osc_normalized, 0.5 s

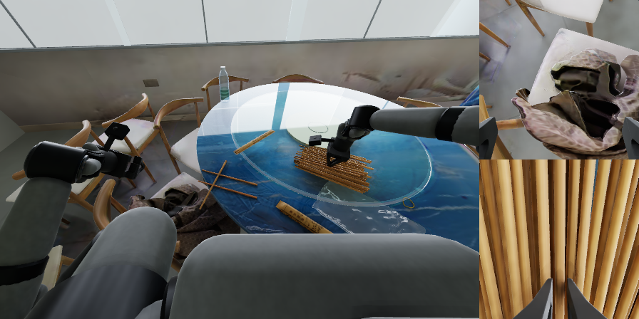R 504 -309 67, 0 0 -100, 91 -42 0, 10. L 419 420 164, 65 4 -76, -18 -96 -21, 89. Base. Camera 61 60 549, 70 0 -72, 0 -100 0

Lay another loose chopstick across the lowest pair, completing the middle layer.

[0.001, 0.003, -0.024, 0.002, 0.003, -0.002, 0.80, 0.000, 0.000, 0.000, 0.000, 0.000, 0.000, -0.98, 0.000, 0.000, 0.000]
